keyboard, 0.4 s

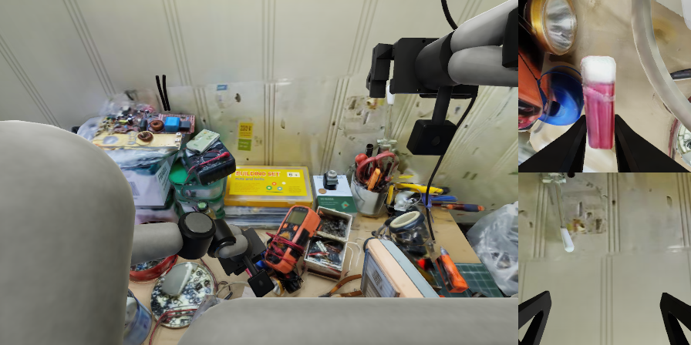R 219 191 383, 1 62 79, -100 -1 2, 89. L -36 616 282, 12 99 9, -84 15 -52, 23. Base. Camera 681, -1 72 70, 100 1 0

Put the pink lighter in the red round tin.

R> x1 L> a82 r57 w18 k1 e5 j3 x23
